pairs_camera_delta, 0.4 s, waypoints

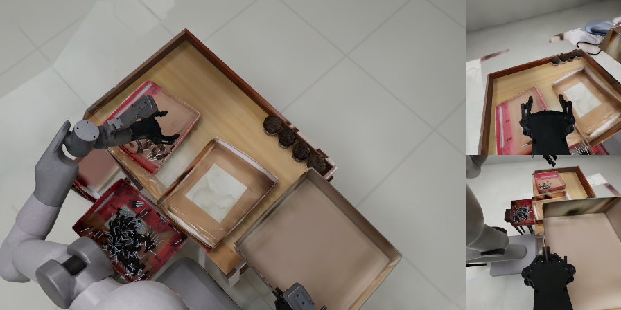R 110 333 1084, -52 -32 79, 73 -64 22, 3. L -178 -82 1248, 71 -19 68, 47 84 -26, 70. Camera 1351, 0 -33 -95

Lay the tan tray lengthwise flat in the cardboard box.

R: rotation rx=+0.0 ry=+0.1 rz=+0.0 grip=-3 | L: position x=+44 y=+47 z=+66 rotation rx=+0.7 ry=-6.1 rz=-11.9
